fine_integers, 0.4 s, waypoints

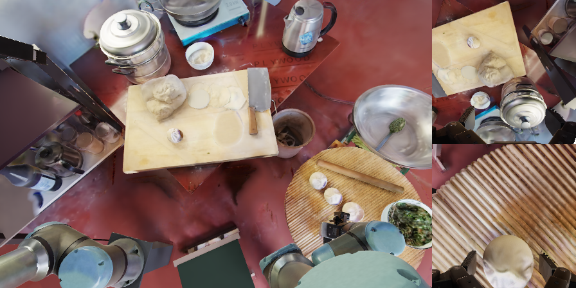R 249 -387 -51, 3 3 -100, 100 0 3, 80. L 410 390 540, 47 1 -88, 0 100 2, 87. Camera 181 -90 852, 34 19 -92, 22 -97 -12
24945,-38731,-5135,22204,22202,730,7982,41008,39024,54031,78,26540,199,8743

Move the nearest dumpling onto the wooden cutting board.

24957,-38745,-5462,22179,22227,731,5650,41019,39027,54032,79,26540,199,8750
